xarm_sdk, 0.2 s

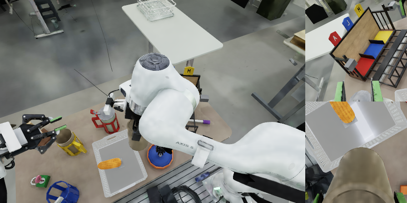R 321 -32 358, 11 18 -98, 86 -50 0, 70. L 417 201 436, 27 -92 -28, -88 -12 -46, 30. Camera 21 49 943, 53 -27 -80, -45 -89 0
right.set_servo_cartesian([321.4, -32.4, 358.5, 179.9, -12.0, 59.9])
right.set_gripper_position(714)
left.set_servo_cartesian([416.9, 201.0, 435.9, -121.0, -57.2, -136.9])
left.set_gripper_position(303)

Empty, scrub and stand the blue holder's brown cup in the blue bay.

right.set_servo_cartesian([311.3, -57.1, 362.9, 180.0, -11.9, 56.0])
right.set_gripper_position(303)
left.set_servo_cartesian([416.9, 201.0, 435.9, -120.9, -57.2, -137.0])
left.set_gripper_position(309)
